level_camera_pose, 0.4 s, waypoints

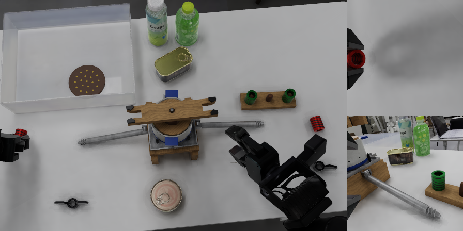R 138 922 265, -56 46 68, 22 88 -42, 65. L -386 983 282, 5 91 41, -99 0 13, 28. Camera 1034, 0 94 33, 100 0 0
R535731316444546568522588458065 L404746321505591541401500513028

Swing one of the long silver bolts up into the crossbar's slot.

R535741322457552574494580440066 L404746321505591541401500513013
